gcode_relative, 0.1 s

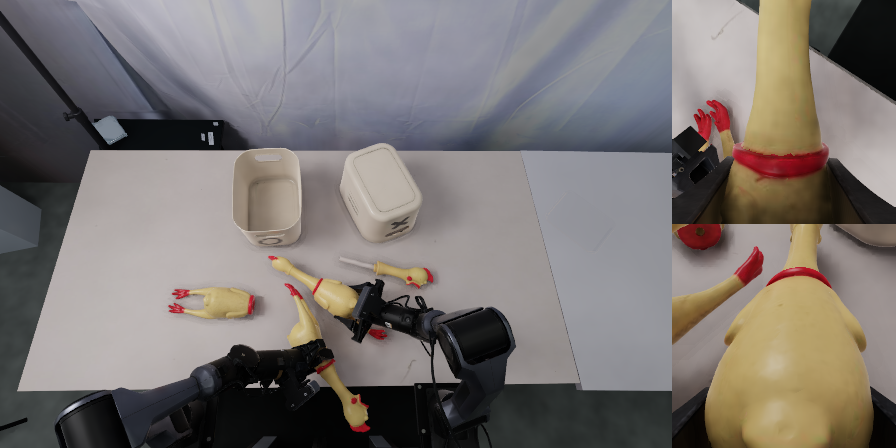R 248 -75 40, 34 76 -56, 90 -43 -3, 77. L 108 -8 80, 7 -68 -73, -44 63 -64, 49. Camera 76 -26 974, 39 -3 -92, -2 -100 2

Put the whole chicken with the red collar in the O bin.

T1 G91 G1 X-0.5 Y-0.2 Z-0.8 A0.0 B0.0 C0.0 S99.5
T2 G91 G1 X9.0 Y-1.7 Z10.4 A-3.1 B2.6 C5.2 S7.4
